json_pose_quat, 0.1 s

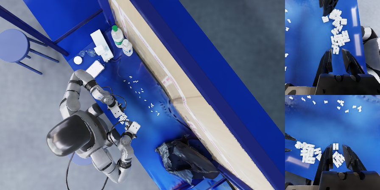R 178 -131 41, 53 19 -83, 35 -94 1, 25. L 145 -10 36, -2 -64 -77, -100 1 2, 25. Camera 294 -46 1003, 3 4 -100, 81 -59 0
{"right": {"position": [0.178, -0.131, 0.041], "rotation": [0.048, -0.941, -0.169, -0.289], "gripper": 0.025}, "left": {"position": [0.145, -0.010, 0.036], "rotation": [0.247, 0.664, -0.667, 0.232], "gripper": 0.025}}

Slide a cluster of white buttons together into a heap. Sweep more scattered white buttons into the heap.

{"right": {"position": [0.170, -0.127, 0.043], "rotation": [0.056, -0.943, -0.171, -0.279], "gripper": 0.024}, "left": {"position": [0.152, -0.007, 0.042], "rotation": [0.239, 0.672, -0.659, 0.238], "gripper": 0.024}}
